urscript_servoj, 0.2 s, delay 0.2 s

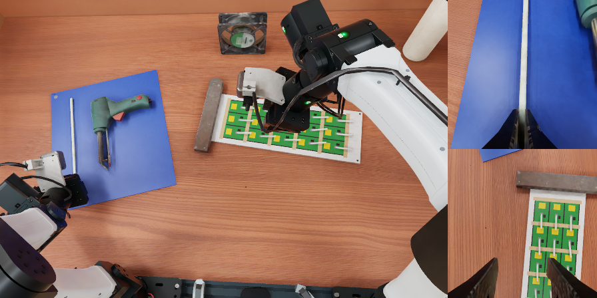R joints 26 105 94 -65 -24 -58, 330 -18 184, 3 46 -89, 100 -7 0, 45. L joints 50 90 20 18 24 27, 246 440 17, 68 18 -71, 26 -97 0, 5. Camera 40 9 748, 37 9 -93, 5 -100 -8
servoj([0.4513, 1.8388, 1.6449, -1.1289, -0.4198, -1.0091]) # right
rq_move(134) # right
servoj([0.8696, 1.5736, 0.3568, 0.3141, 0.4151, 0.4675]) # left
rq_move(241) # left

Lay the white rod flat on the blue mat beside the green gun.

servoj([0.8702, 1.5736, 0.3555, 0.3151, 0.4146, 0.4673]) # left
rq_move(160) # left
